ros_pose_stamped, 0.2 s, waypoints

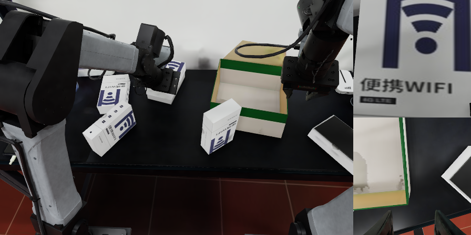R 314 -254 153, 18 -13 -97, -25 -97 8, 40. L 455 90 48, 56 -14 -81, -25 -97 0, 86. Camera -83 -2 555, 62 6 -78, 5 -100 -3
right_pose: {position: {x: 0.3144, y: -0.2539, z: 0.1531}, orientation: {x: 0.986, y: -0.120, z: 0.100, w: 0.055}}
right_gripper: {position: 0.0400}
left_pose: {position: {x: 0.4555, y: 0.0905, z: 0.0478}, orientation: {x: 0.945, y: -0.118, z: 0.303, w: 0.039}}
left_gripper: {position: 0.0863}

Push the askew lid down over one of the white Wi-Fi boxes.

right_pose: {position: {x: 0.3144, y: -0.2539, z: 0.1530}, orientation: {x: 0.986, y: -0.120, z: 0.100, w: 0.055}}
right_gripper: {position: 0.0395}
left_pose: {position: {x: 0.4366, y: 0.0948, z: 0.0240}, orientation: {x: 0.955, y: -0.119, z: 0.270, w: 0.033}}
left_gripper: {position: 0.0517}
